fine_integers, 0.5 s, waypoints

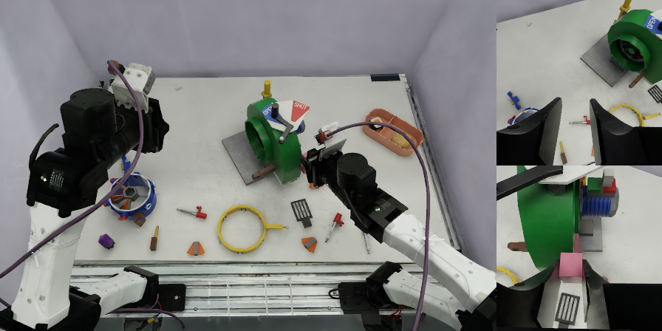R 294 -119 226, 86 43 -27, 44 -90 1, 22. L 264 212 416, 86 -30 -41, -33 -95 0, 31. Camera -165 18 971, 51 2 -86, -1 -100 -2
29381,-11944,22626,-22458,-5307,-17051,2155,26424,21175,41624,24656,-4116,15866,3133

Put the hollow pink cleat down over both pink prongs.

29519,-11814,21355,-22389,-5249,-17072,0,26424,21176,41636,24648,-4099,15893,3160
